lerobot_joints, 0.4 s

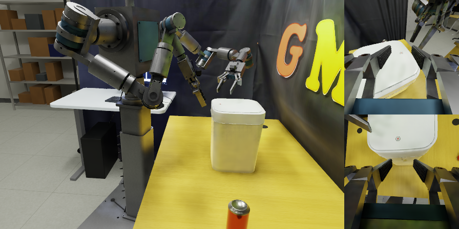R joints 148 -103 -125 -107 25 131 43, 356 -20 311, 42 20 -89, 26 -96 -10, 56. L joints -132 -59 144 -80 67 -64 -101, 435 64 351, -14 -89 -42, -99 15 1, 53. Torso joints 131. Base. Camera 591 -1023 620, -34 88 -34, 93 36 0
{"right_j1.pos": 147.9, "right_j2.pos": -102.8, "right_j3.pos": -124.9, "right_j4.pos": -106.5, "right_j5.pos": 24.5, "right_j6.pos": 130.6, "right_j7.pos": 43.2, "right_grip.pos": 60, "left_j1.pos": -131.9, "left_j2.pos": -58.6, "left_j3.pos": 144.3, "left_j4.pos": -80.2, "left_j5.pos": 66.8, "left_j6.pos": -64.3, "left_j7.pos": -101.0, "left_grip.pos": 57, "t1.pos": 130.8, "forward.pos": 0.0, "left.pos": 0.0, "turn_left.pos": 0.0}

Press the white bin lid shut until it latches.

{"right_j1.pos": 149.7, "right_j2.pos": -102.9, "right_j3.pos": -121.7, "right_j4.pos": -109.8, "right_j5.pos": 25.9, "right_j6.pos": 135.8, "right_j7.pos": 43.1, "right_grip.pos": 60, "left_j1.pos": -133.4, "left_j2.pos": -56.1, "left_j3.pos": 143.4, "left_j4.pos": -82.3, "left_j5.pos": 65.4, "left_j6.pos": -65.9, "left_j7.pos": -102.9, "left_grip.pos": 69, "t1.pos": 130.8, "forward.pos": -0.1, "left.pos": -0.1, "turn_left.pos": 0.0}
